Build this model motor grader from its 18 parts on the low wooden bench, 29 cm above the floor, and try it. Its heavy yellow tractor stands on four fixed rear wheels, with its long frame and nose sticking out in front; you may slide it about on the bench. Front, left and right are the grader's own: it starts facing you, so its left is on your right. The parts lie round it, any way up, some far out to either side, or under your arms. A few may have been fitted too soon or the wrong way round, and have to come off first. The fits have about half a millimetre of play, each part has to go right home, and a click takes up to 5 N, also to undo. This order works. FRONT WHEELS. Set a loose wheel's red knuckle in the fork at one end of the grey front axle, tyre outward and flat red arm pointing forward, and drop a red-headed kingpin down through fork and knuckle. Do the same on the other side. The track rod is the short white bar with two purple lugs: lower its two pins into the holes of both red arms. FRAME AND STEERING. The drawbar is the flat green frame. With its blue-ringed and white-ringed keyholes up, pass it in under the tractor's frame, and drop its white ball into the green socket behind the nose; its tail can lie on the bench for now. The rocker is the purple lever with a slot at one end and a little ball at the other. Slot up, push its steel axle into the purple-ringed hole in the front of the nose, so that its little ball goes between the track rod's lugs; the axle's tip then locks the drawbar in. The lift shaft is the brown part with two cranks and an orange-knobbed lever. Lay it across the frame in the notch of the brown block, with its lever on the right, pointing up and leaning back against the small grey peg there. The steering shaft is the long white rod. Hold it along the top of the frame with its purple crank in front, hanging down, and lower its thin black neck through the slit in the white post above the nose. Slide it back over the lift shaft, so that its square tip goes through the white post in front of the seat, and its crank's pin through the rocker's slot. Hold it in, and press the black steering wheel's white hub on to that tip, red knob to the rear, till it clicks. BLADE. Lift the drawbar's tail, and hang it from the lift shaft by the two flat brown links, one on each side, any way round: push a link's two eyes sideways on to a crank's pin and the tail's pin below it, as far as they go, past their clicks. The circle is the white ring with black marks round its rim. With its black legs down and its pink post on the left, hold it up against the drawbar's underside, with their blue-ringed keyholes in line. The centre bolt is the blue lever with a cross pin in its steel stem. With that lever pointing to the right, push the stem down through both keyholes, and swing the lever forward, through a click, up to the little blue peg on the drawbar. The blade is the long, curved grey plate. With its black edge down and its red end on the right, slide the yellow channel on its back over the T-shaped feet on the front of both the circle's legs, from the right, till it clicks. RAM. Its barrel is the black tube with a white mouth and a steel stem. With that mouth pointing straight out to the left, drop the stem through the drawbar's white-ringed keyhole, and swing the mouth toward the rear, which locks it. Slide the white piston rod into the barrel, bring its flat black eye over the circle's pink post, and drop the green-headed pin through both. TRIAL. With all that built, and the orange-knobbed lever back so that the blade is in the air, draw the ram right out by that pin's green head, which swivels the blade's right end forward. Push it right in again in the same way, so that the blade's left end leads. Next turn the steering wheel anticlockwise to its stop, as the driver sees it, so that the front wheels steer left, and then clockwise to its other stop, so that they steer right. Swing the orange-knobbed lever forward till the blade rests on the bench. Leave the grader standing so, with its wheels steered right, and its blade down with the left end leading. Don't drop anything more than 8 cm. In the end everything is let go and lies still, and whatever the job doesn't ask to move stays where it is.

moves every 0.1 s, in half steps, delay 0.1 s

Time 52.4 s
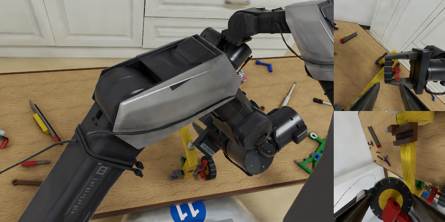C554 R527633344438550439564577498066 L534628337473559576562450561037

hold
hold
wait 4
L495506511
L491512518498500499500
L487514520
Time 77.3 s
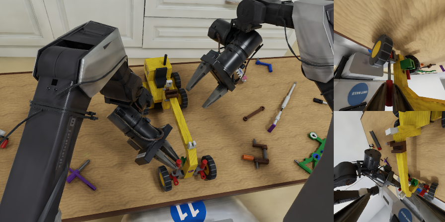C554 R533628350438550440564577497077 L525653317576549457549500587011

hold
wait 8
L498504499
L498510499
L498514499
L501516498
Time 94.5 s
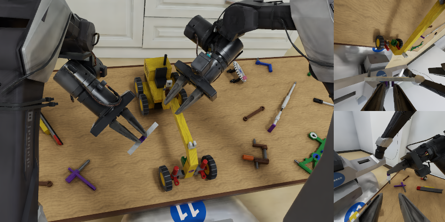C554 R516622337436547439428490568030 L502626320576548457564455562015

R485500481511490513500
R486502484507494508500
R489502486506496505500
R489500486508494506500
R489500486507494508500
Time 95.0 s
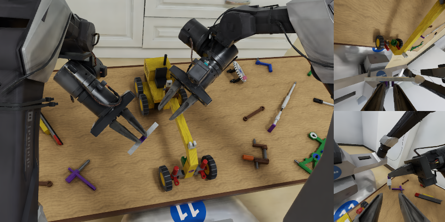C554 R513623334436547439425478562030 L502626320577548457564455562015

R489500487505494507500
R493500492
R496498495
hold
hold
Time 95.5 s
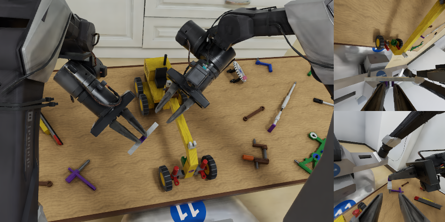C554 R511623332436547439424474559030 L502626320577548457564455562015

hold
R491508491
R484516483
R485518477499498502500
R489516478
R492512485
R493508487
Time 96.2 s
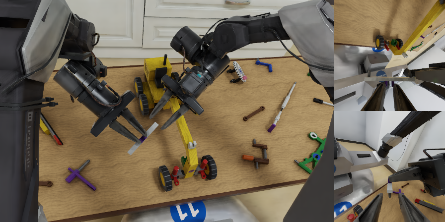C554 R509626329436546439424471558030 L502626320577548457564455562015

R492508489
R490510488
R490510488
R493508487
R496506491
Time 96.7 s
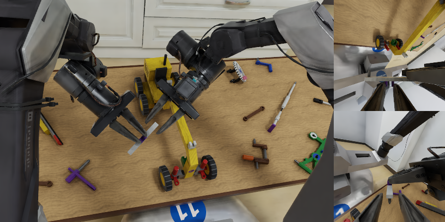C554 R506627327436546439424471558030 L502626320577548457564455562015

R498504495498498499470
R499504497498500499470
R501504498499500497484
R500502500500500500492
R500500500500500500492
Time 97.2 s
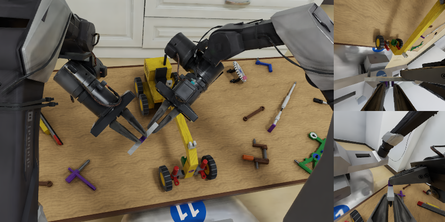C554 R506628326436546438424472558009 L502626320576548457564455563015

R500502500500500500492
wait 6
L500500500500500500514
L500500500501500498512
L500500500501500498510
hold
R500496500 L487494507
L477490513502500501500
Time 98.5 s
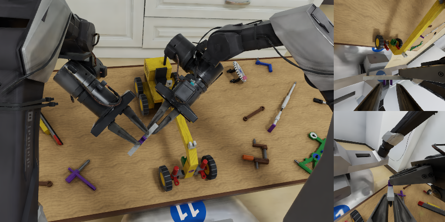C554 R506628326436546438423472558009 L502626319577547457563454562026

L479494514
L480496512
L482494509
L481492511
L483494511
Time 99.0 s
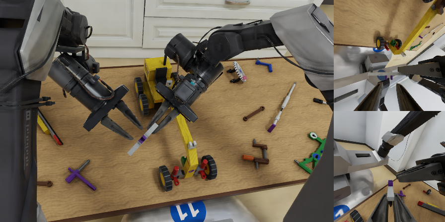C554 R506628326436546438423472558009 L498623321577547457563453562026

L484494510
L484496510
L485496508
L490498506
L494500504
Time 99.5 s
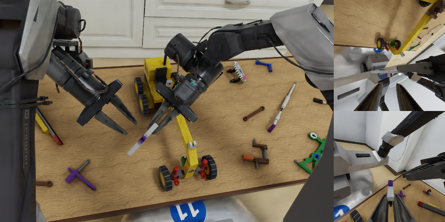C554 R506628326436546438423472558009 L495622323577548457563454562026

L496500503
hold
hold
hold
hold
hold
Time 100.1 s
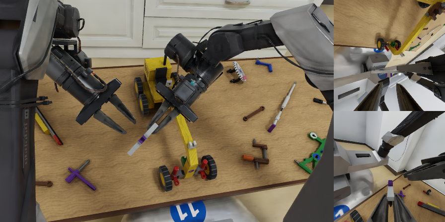C554 R506628326436546438423472558009 L495622323577548457563454562026

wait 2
R502470505498502499492 L494498504509508500500
R503440511496504498492 L487496507517518497500
R502446510 L491496509513512497500
R514482530491514495492 L500502504515514497510
R531520545480524487492 L505506498525524495510
R549536554472528484492 L510506498530528495506
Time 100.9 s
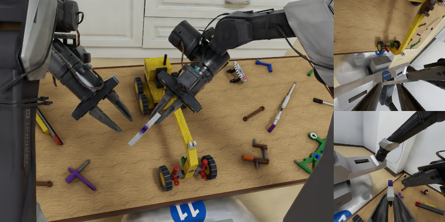C554 R507620327435545438425476562009 L493621324573551455568447550030

R558540557472528485492 L514502498529530492500
R562534550471528487492 L516502499529530492500
R568532544470528489492 L516504499529528492500
R572530535469526491492 L517506497529530492500
R575530529468526493492 L517506497529530492500
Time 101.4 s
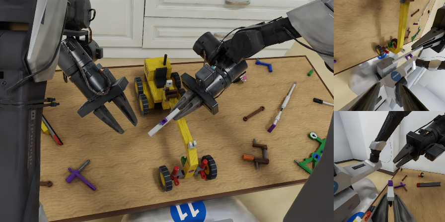C554 R520629337426536443440505580009 L494624324564560451573434514035

R575528520467526494492 L519506498528530494500
R578526515466526496492 L518504500529530492500
R563516510474520498492 L518502500527532491500
R546512510483514498492 L518504500527530491500
R523504507492508498492 L520504501527530491500
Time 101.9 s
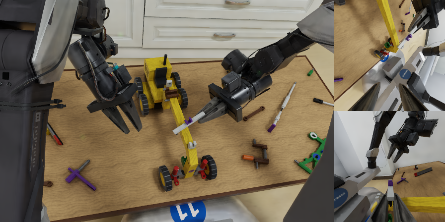C554 R535635339417524449456528585009 L497626324554568450568430479035

R511502505 L520504501527532491500
R503498504 L520502501526532493500
L519502503526532493500
L521500504527532491500
L521500504525532490500
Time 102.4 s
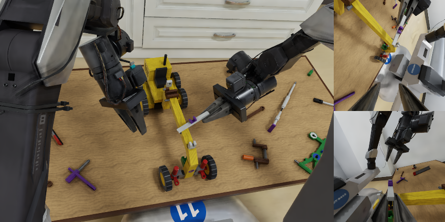C554 R537635340416523450458530585009 L500628325545575453554434447035

L521500504525532490500
L521500506526532493500
L521498506526532493500
L524496506525532490500
L523496507525532490500
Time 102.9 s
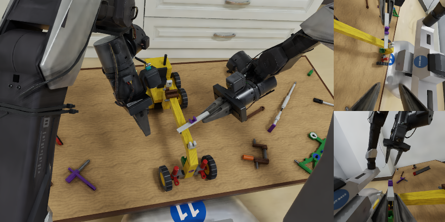C554 R537635340416523450458531585009 L503629327538582458532445422035

L523496507524532492500
L524496506524532492500
L525496508526532493500
L525494508526534493500
L526492507524534492500
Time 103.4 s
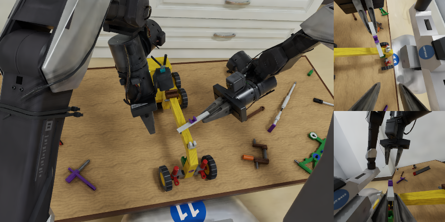C554 R537635340416523450458531585009 L507629329532589466505463407035

L528492507523532494500
L528492507523532494500
L528490507523534494500
L529488508523534494500
L531486509526534493500
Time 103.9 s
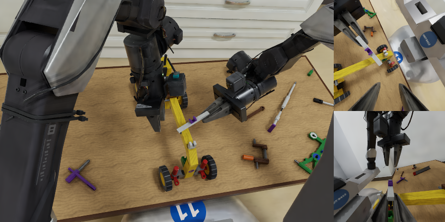C554 R537635340416523450458531585009 L511629331526593474476481405035

L531486509526534493500
L530486507523532494500
L529486506522532496500
L530484507524534497500
L532482507524534497500
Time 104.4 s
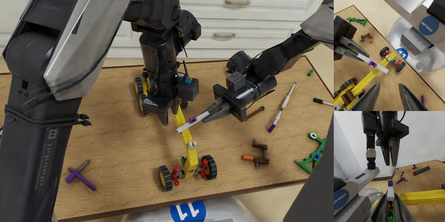C554 R537635340416523450458531585009 L517626335523596487449501414035

L533480506522534496500
L533482506524534497500
L533482506524532497500
L533484501521532498500
L523488498514520498500
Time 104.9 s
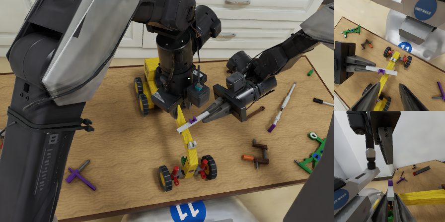C554 R537635340416523450458531585009 L523623337522598500426517434035

L520500497507512499500
L515506497507512499500
L516510499507512499500
L515512497506510501500
L517510497506510501500
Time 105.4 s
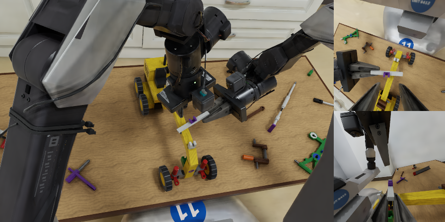C554 R537635340416523450458531585009 L527623338523597505420522445035

L518512496504512500500
L513508496503508499500
L507504495
L505502496
L505500496
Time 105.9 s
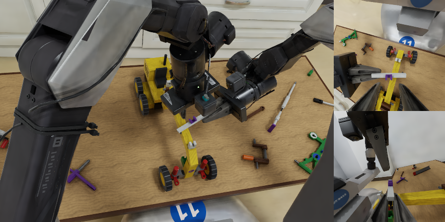C554 R537635340416523450458531585009 L528625338522597507417523450035

L504500497
L504500497
L504500497
hold
hold
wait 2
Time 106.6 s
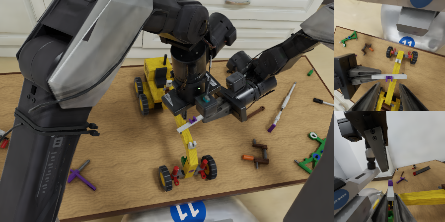C554 R537635340416523450458531585009 L529625337523597507416523450035

L502512501
L503524504
L503528504
L501528503
L498520504
L497516501
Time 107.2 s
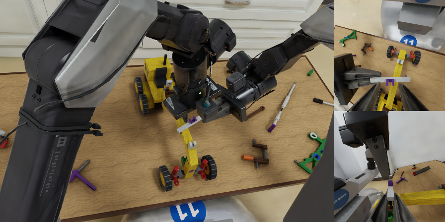C554 R537635340416523450458531585009 L530629338523597507416524451035

L499516502
L501518503
L501520503
L499516502
L498512499
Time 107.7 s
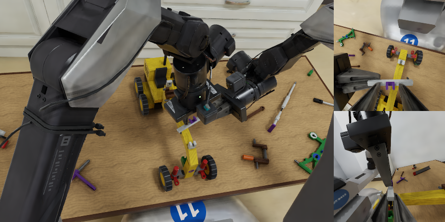C554 R537635340416523450458531585009 L531632338523597507416524451035

L497506501500498500465
L497504501500498500465
L497502501500498500478
L497502501498500499486
L497502501498500499486
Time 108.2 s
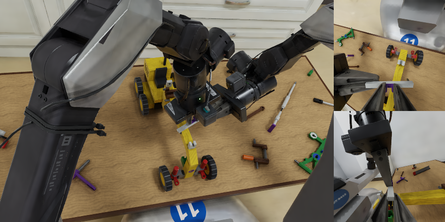C554 R537635340416523450458531585009 L531633338523597507416524451015

L497502501500498500486
hold
hold
hold
hold
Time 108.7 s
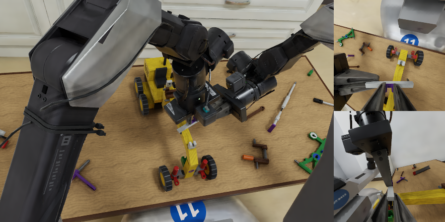C554 R537635340417524450458531585009 L531633338524597507417524450015

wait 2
R500500500502500501514
R500500500502500501512
R500500500500500500509
hold
R510500507
R520498515
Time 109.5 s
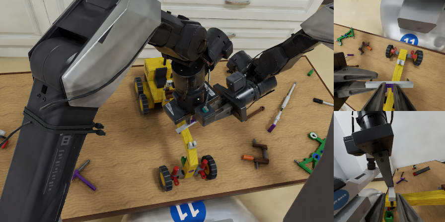C554 R537635340416523450457531585020 L531634338523597507417523450015

R517500515
R517502515
R517500511
R516500513
R513500514
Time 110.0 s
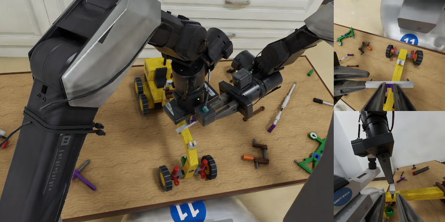C554 R541634342417523450457530585020 L531634338523597507417523450015

R514500512
R514500512
R514500512
R509502509
R504502505
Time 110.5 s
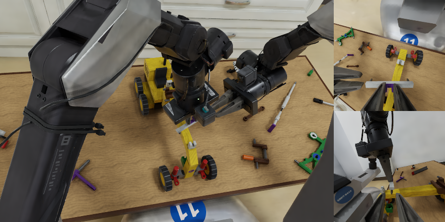C554 R544633344417523450457530585020 L531634338523597507417523450015

hold
hold
hold
R524512515502500492525 L502480479496506500490
R548520525502502483525 L506462458493512501490
R554530530501506476514 L505472437490518502490
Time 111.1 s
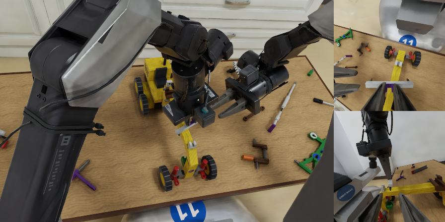C554 R547634345418526450458531585037 L530633336522598504415521451015

R550532526500506473500 L504490430489520499490
R546530519499506475500 L498508420487522503490
R529518513499504484500 L496508446492514503490
R530520511499504484500 L495510448493514501490
R536526509500504478500 L493514440491516500490
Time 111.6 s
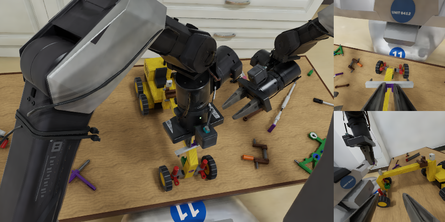C554 R557640349422541453467537587044 L530632321520598493409516461015

R544530511501506476500 L487520424487520503490
R529518508501506485500 L494510450493514501490
R529518508499506484500 L493520456499514506490
R537522510500506478500 L492534453502516510490
R544526511501506476500 L488546440500520513490
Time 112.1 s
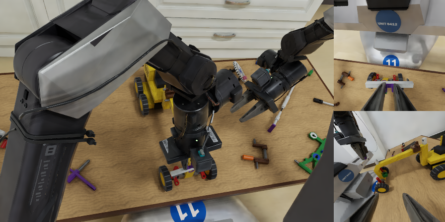C554 R565646351429554455477542588044 L528637309515598486405511471016

R554530514501508471500 L502556470512514515490
R562536514502512465500 L513564500527508518490
R567536514501514462500 L530560524532500516490
R568532512502514465500 L535556532531498514490
R569528515502514465500 L537558537532496512490
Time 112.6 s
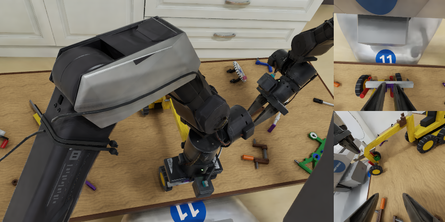C554 R578655354443573461496545589044 L529650308501600504403502478016

R571526514502516465500 L537560537533494510490
R569524515504516466500 L521558520522498509490
R571522511504518466500 L511556505510500507490
R571520511504518466500 L501536498
R573516511505518464500 L498516499
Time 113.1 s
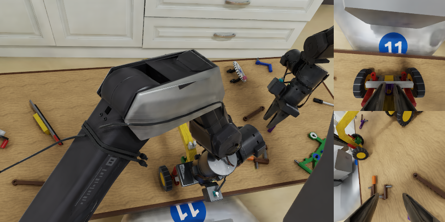C554 R595662357464588469521540589044 L535661315494597524403500474016

R571514510504518466500 L497504501
R572510508504518466500
R573508506504520466500
R573506506506520467500
R572504503506520467500
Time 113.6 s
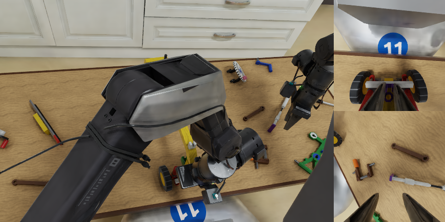C554 R612665359488596476545527585044 L535663315493597524403499475016

R572502503507520468500
R569500502507518470500
R561500500505516473500
R547500500504514479500
R536506496503510486500
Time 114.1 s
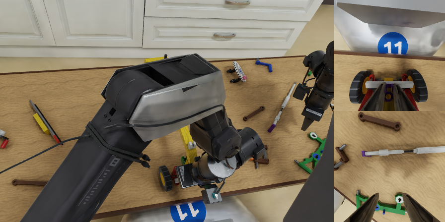C554 R628666360509598481562510578044 L534663315493597524403499475016

R530510495504508488500
R526512493501506489500
R522510493500506491500
R517510493501506494500
R516510495501504494500
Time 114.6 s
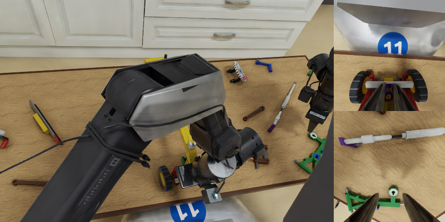C554 R634667359517597483566502575044 L534663315493597524403499475016

R516510495499504493500
R514510494499504493500
R512508495
R507504495
R504502497
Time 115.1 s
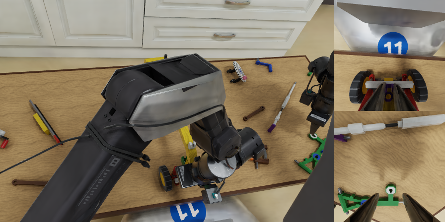C554 R637669359520596483568499573044 L534663315493597524403499475016

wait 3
L504504502500498500490
L505506503503496499490
L504506502
L501506498
L499504497
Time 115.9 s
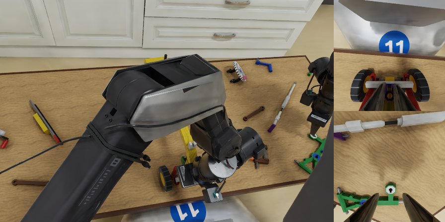C554 R637669358521596482568499573044 L535663316493597525404500473016

L499504497
L499504497
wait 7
L498506499
L497512496497502501490
L496510495
L497512496
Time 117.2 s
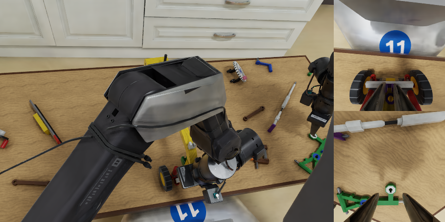C554 R637669358521596482568499573044 L535664316494597525404501473016

L498514499
L498510499
L496506498
hold
hold
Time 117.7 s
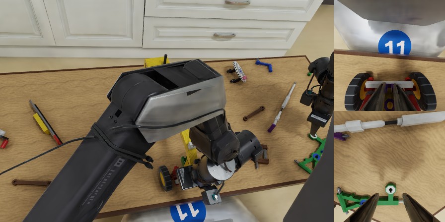C554 R637669358521596482568499573044 L535666316493597525404500473016

hold
hold
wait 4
L500500500500500500514
L502500501500500500510
L500500500500500500508
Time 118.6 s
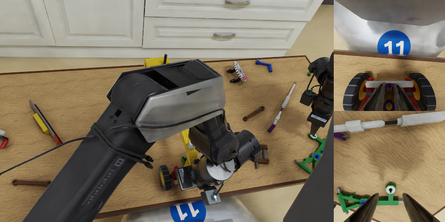C554 R637669358521596482568499573044 L535666315493597524404500473021

hold
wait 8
R504512497501500503500
R505522496
R506526492
R505522491
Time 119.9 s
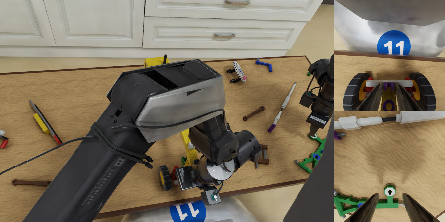C554 R638671358520597483569498573044 L535666315493597524404500473025

R503514495
R502512496
R502514496
R503516495
R503516495
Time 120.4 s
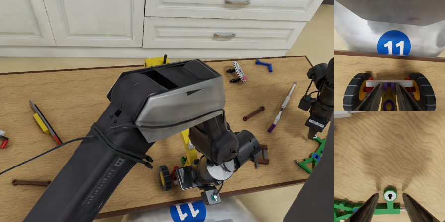C554 R639675358520597483569498573044 L535666315493597524404500473025

R502512496
R501508498
R499502497499500502460
R500500500499500502460
R500500500499500502469
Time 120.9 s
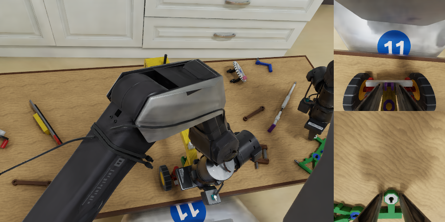C554 R639677357520596483569499572028 L535666315493597524404500473025

R500500500501500503476
R500500500499500502476
R500500500500500500476
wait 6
R500466504 L504480497
R498430508 L508460493503498499500
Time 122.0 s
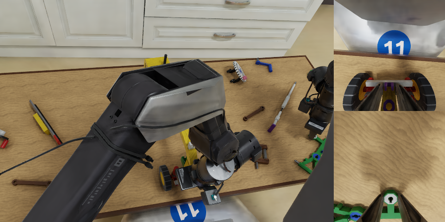C554 R639676356519597482569500572025 L534666315493597524404499473025

R487398516506506501490 L506434492504488497500
R479384528512512499490 L508414493505478494500
R461414527513524500490 L501414498508470493500
R447452529515532501490 L496422503508464493500
R435484521510534503490 L492432503508464493500
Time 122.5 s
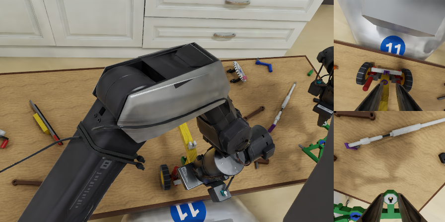C554 R635658358517597482579497561025 L533652313489596524411501455025

R435498514505534503490 L491434504510464494500
R434504511505534503490 L486438502510464494500
R435504509503534504490 L486444502510464494500
R434502506503532504490 L484454501510464494500
R434500506503534504490 L484460501510464494500
